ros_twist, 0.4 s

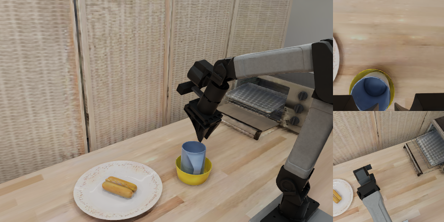R 297 43 134, 40 1 -92, 5 -100 1, 27. Camera -177 596 557, 70 -58 -42, -62 -78 4

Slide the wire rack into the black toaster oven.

twist: {linear: {x: 0.047, y: -0.090, z: -0.018}, angular: {x: -0.23, y: -0.25, z: -0.56}}
gripper: {position: 0.022}
